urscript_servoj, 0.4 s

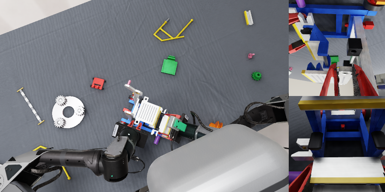R joints -22 138 -40 -115 -63 62, 265 -44 48, 64 59 -49, 67 -74 -1, 72. L joints -24 147 -28 48 88 110, 301 60 170, 38 -38 -84, 72 69 1, 16. Camera 217 68 923, 21 -10 -97, -44 -90 0
servoj([-0.3851, 2.4171, -0.6924, -2.0019, -1.0930, 1.0819]) # right
rq_move(52) # right
servoj([-0.4133, 2.5576, -0.4816, 0.8446, 1.5441, 1.9166]) # left
rq_move(210) # left

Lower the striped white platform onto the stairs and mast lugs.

rq_move(167) # right
servoj([-0.4011, 2.5419, -0.4900, 0.8561, 1.5235, 1.9334]) # left
rq_move(255) # left
